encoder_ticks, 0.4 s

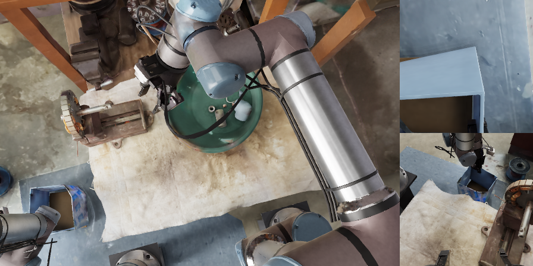R joints 99 -90 88 -83 -61 73, 425 68 372, -16 46 -87, 91 41 5, 51. L joints 138 -39 127 -187 -105 58, 280 656 -188, 30 -7 -95, 20 98 -1, 5. Camera 120 22 1148, 24 -6 -97, -26 -97 0
3169,1023,3053,1107,1356,2879,51,3613,1604,3494,-76,856,2707,5

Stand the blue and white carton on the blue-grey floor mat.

3169,1023,3053,1107,1356,2879,52,3613,1625,3488,-92,854,2707,0
